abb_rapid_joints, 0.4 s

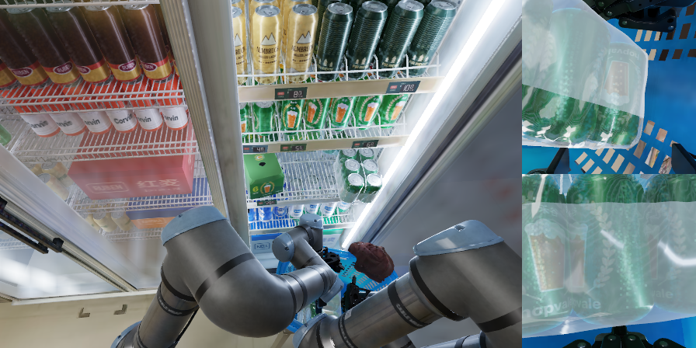R joints 26 -59 153 -166 -68 215, 297 -296 -216, 21 42 -88, 96 -26 10, 0. L joints 37 -54 108 -119 -123 28, 276 -180 -136, -65 -6 -76, -72 -26 64, 88. Camera 73 2 890, 60 0 -80, -1 -100 0
T_ROB_R: MoveAbsJ [25.5,-59.1,153.3,-165.9,-68.4,215.0], vmax, fine, tool0;
T_ROB_R: g_MoveTo 0.0;
T_ROB_L: MoveAbsJ [37.2,-54.5,107.9,-118.8,-123.3,28.1], vmax, fine, tool0;
T_ROB_L: g_MoveTo 87.5;

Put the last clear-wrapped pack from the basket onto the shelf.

T_ROB_R: MoveAbsJ [25.6,-58.7,153.3,-166.6,-68.9,216.0], vmax, fine, tool0;
T_ROB_L: MoveAbsJ [36.6,-54.5,107.4,-118.9,-123.8,27.7], vmax, fine, tool0;
T_ROB_L: g_MoveTo 87.6;
